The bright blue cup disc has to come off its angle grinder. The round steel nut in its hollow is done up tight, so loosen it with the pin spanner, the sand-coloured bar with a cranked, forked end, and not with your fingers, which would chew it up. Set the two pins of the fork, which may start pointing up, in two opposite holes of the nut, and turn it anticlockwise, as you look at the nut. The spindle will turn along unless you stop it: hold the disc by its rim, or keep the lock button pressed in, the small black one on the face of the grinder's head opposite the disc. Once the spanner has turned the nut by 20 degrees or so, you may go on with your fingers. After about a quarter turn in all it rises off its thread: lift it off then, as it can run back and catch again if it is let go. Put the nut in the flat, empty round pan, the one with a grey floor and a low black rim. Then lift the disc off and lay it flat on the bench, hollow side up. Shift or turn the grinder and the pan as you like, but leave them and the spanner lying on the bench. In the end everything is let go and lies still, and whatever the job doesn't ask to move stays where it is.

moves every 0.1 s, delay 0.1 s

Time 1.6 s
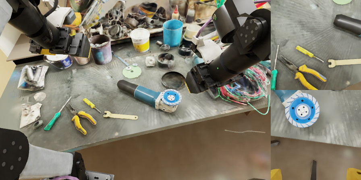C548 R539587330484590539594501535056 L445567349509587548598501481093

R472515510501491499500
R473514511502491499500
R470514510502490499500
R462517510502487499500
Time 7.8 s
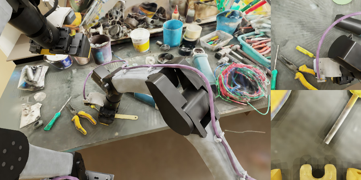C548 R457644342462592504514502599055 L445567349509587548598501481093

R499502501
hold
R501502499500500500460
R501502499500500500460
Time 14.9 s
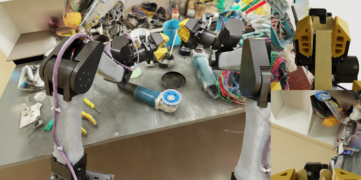C548 R536579402419483556505593536029 L525587386593485534497406467062

L502494503503499498500
L501497502
hold
hold
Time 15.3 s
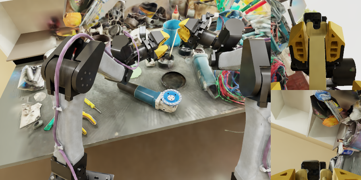C548 R536579402419483556505593536029 L525585387592482534495407464062

hold
hold
L504499500500504502500
L508499499500509503500
L513499499499512504500
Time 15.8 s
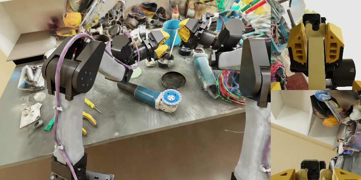C548 R536579402419483556505593536029 L525584388592481534494407463062

L515505498497513506500
L514511497495513507500
L511515496494510507500
L510515495494508506500
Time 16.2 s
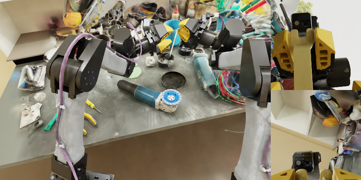C548 R536579402419483556505593536029 L529580389595481525492409460062

L510515496494506505500
L511512497495505504500
L512511498496504504500
L510510499496503504500
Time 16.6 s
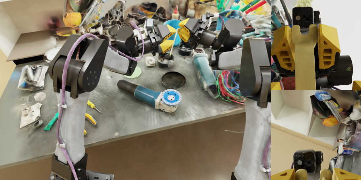C548 R536579402419483556505593536029 L531581389596482522492408462062

L507510499496502504500
L504511499496502504500
L502512499496502504500
L501511500497502504500
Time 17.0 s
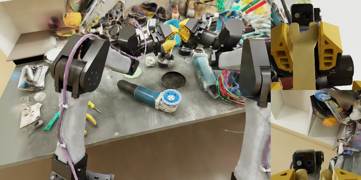C548 R536579402419484556505593535029 L533581388596483521492408463062

L501510500497502503500
L501510499497502503500
L501509499498501503500
L501507499
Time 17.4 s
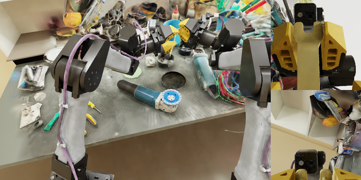C548 R536579402419484556505594535029 L533582389597485521493407465062

L500504499500501502460
L500502499500501501460
L500500499501501500460
L499499499501500500477
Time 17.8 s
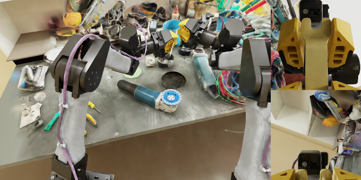C548 R536579402419484556505594535029 L534584388597487520495406466021

L499499500501500500482
L499499500501500500482
L499499500501500500482
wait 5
R500500499500500500530
R500500499500500500530
R500499499500500500525
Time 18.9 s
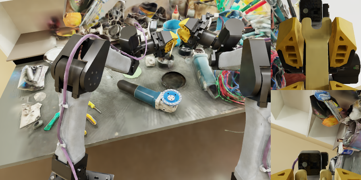C548 R536579402419484556505594535045 L534584388597487520495406465019

hold
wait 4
R505501496
R510502492
R519504485 L498501496502501502490
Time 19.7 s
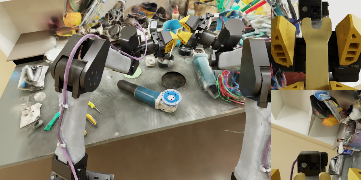C548 R536579401419484556505594535058 L534584388597487519495407464019

R528506480 L496504492505503505490
R527505482505501492500 L492509485510506511490
R520502486509502485500 L489512478514509515490
R510500489511502479500 L485510474516510518490
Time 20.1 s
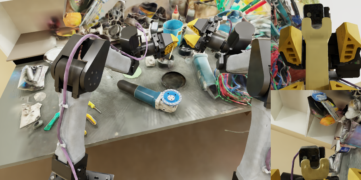C548 R544580398419486557508594534058 L534587386598492516499408461019

R506503491510503477500 L483504471519511517490
R506512488509501477500 L484502471519511516490
R508520485508500478500 L485507471517511516490
R507525476509497478500 L485512472515511516490
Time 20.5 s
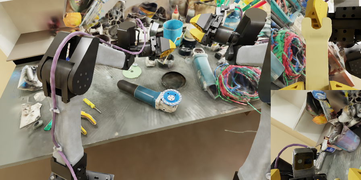C548 R546575394418495558528584547058 L530590381599507508510416447019

R504525467510494479500 L485512473513511515490
R501521462511492479500 L485506474514511514490
R500517461512490480500 L485499474516511513490
R500517464511490483535 L484496473518512513490
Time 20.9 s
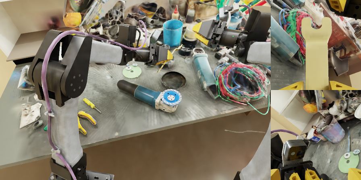C548 R547576386417505555543569558058 L527597375597523501519424438019

R499519465509490485535 L483497472518512514490
R499520468507491487517 L482500471519512516490
R499517468507491488500 L480504470519512518490
R499511469508491488500 L480504468519513519490
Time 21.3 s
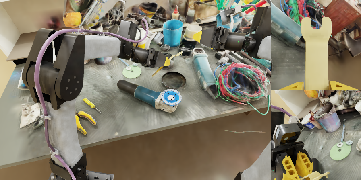C548 R547579377415514550549555568093 L524600370593537496522438424019

R499505469509491488500 L481504467519514519490
R499503468511490488500 L480503467519514519490
R498504466511490488500 L482503466519514519490
R498510463511489486500 L482503466519514519490
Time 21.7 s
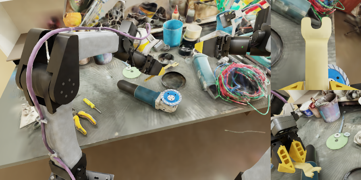C548 R548580370414521546550540577093 L518604363583556495524457413019

R497514461512489485500 L482505466519514519490
R497524462511490488500 L481508467515512517490
R496533463510491492500 L482511469512511516490
R496543463507492496500 L483510473510509515490
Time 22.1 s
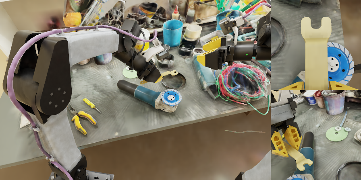C548 R547582360413527541547520586093 L515606357571570499518479404019

R497537473503494499500 L486506478507507511490
R497535477504495500500 L486504478507507510490
R496536478505494500500 L486505477508507511490
R495542476505494500500 L486505475508508512490
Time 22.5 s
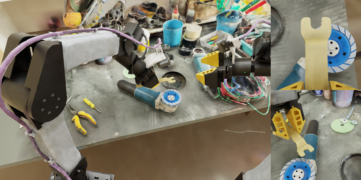C548 R546593352412529538542512590093 L512609353563578502514491401019

R496534482504495501500 L488503477506507510490
R497532484503496502500 L490501482503505506490
R498530487503497502500 L490500486500503504490
R499531487502497503500 L492500486499502503490
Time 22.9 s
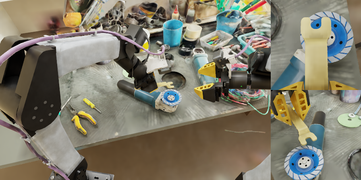C548 R545601347411529535538505592093 L511610350556582505509499400019

R499529490501497503500 L493499486
R499526492500498504500 L494498486
R498524491498498504500 L495498486
R498522491497499505500 L496497488
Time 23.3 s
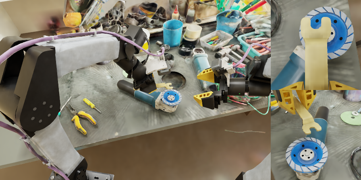C548 R544606344411529534535499594093 L510611350555583505509500400019

R499522492497499505500 L498498492
R499523492496499505500 L499500495
R499522492496499505500 L500501497
R498519492495500505500
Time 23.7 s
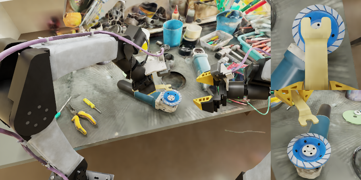C548 R544609343410529533533496594093 L509610347554584504508499400019

R498516493495500506500
R499514494494501506500
R499513495495501506500
R499513495494501506500
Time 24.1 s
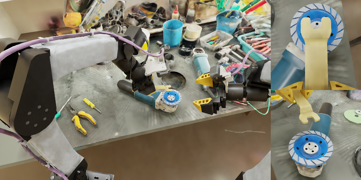C548 R544610343410529533533495594093 L509610347554584503508499400019

R499512495494501506500
R499509496495501506500
R499504497497500505500
R499500499499500503500
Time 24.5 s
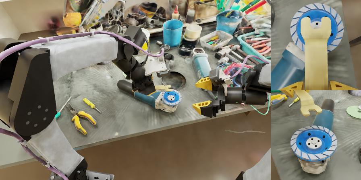C548 R544613342410528532533500594093 L509610347554584503508499400019

R499498499
R499497499
R499498499
R499498499
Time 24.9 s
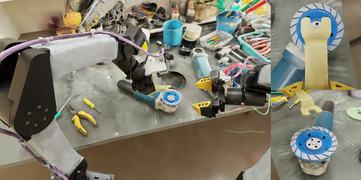C548 R544614342409526532533500594093 L509610347554584503508499400019

R499499499
hold
hold
R497503500499500501500
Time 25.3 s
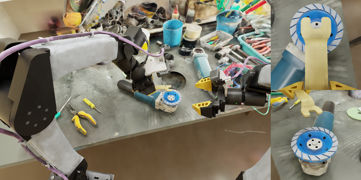C548 R544614341409526532533500594093 L509610347554584503508499400019

R494507502
R489513503500500503500
R487518506502500503500
R485519509504500503500
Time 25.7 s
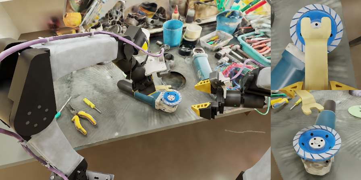C548 R542616340409525532534505594093 L509610347554584503508498400019

R486519512506500502500
R488516514506500502500
R488513515507500502500
R487508516506500501500
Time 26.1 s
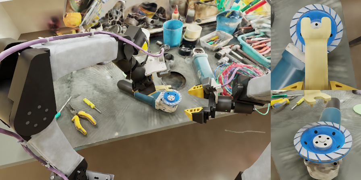C548 R538621341408522532534506594093 L509610347554584503508498400019

R485505515506500500500
R482501517506500499500
R481499518506501499500
R487498516506501498500
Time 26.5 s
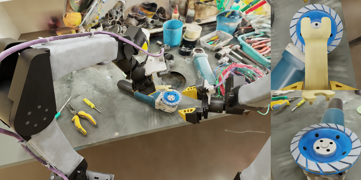C548 R532624342407520531533508594093 L509610347554584503508498400019

R495497515506502497500
R500498513506503497500
R500500511506502497500
R499501509506502496500
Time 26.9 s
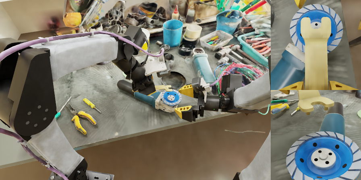C548 R530623344407518531533508594093 L509610347554584503508498400019

R499502508505502496500
R499502506504502496500
R501502506504501497500
R501501504503501498500
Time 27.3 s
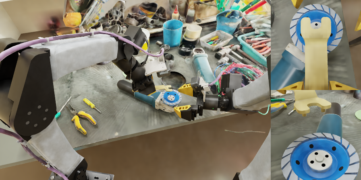C548 R530623345407519532534505594093 L509610347554584503508498400019

R501500503
R500500502502500499460 L500506501
R500500500501500500460 L500511501
R500500500500500500460 L500511500
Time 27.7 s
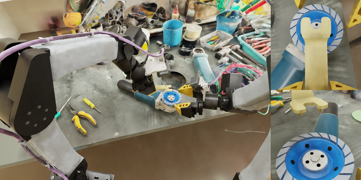C548 R530623346408520534535502594071 L509610347554584503508499400019

R500500499500500500460 L500513500
R500500499500499500460 L501512502
R499500499500499500460 L501513502500501500490
L501514502
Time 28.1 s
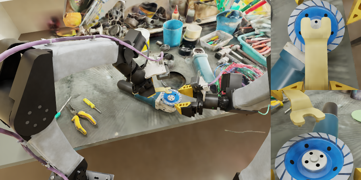C548 R530623346408520534535502594069 L509613347555584503508499400019

L501515501
L501517501
L500517501
L501514501
